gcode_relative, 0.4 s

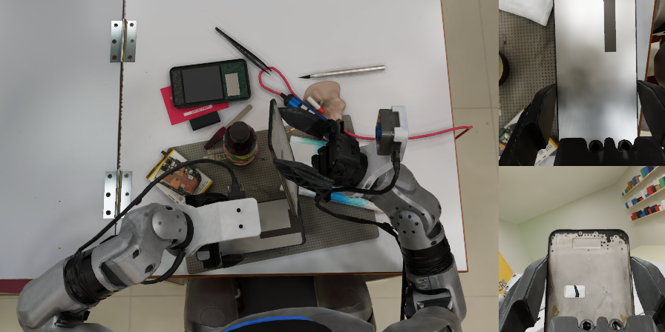R 271 -41 237, 38 80 46, 90 -19 -40, 73. L 192 33 54, 1 -59 -81, -100 -3 1, 72. Camera 88 27 905, 22 -3 -97, -14 -99 0

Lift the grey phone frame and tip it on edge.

T1 G91 G1 X40.9 Y-6.4 Z37.1 A18.0 B-3.8 C1.4 S60.0
T2 G91 G1 X0.3 Y-1.1 Z-5.0 A-0.1 B-0.5 C0.4 S58.0
